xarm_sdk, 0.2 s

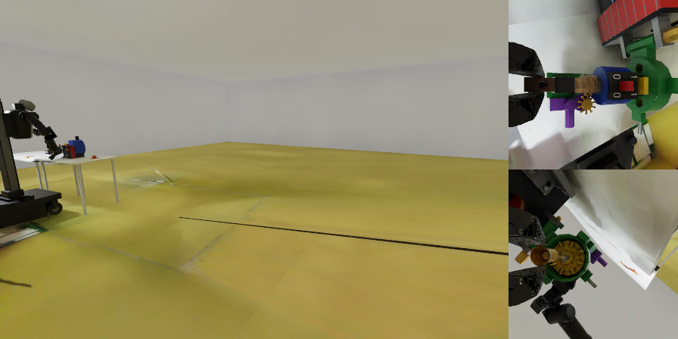R 281 -101 123, 35 94 -6, -64 28 72, 27. L 382 192 122, -16 -48 -86, -94 33 -1, 18. Camera -1644 -3842 562, 90 38 -21, 39 -92 0
right.set_servo_cartesian([280.8, -101.5, 122.6, 95.0, 44.0, 163.1])
right.set_gripper_position(252)
left.set_servo_cartesian([381.5, 192.0, 122.2, -179.2, -30.2, -109.7])
left.set_gripper_position(166)

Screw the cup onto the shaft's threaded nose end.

right.set_servo_cartesian([284.6, -83.1, 120.6, 89.6, 45.5, 160.4])
right.set_gripper_position(0)
left.set_servo_cartesian([381.5, 191.8, 122.1, -179.2, -30.2, -109.7])
left.set_gripper_position(35)
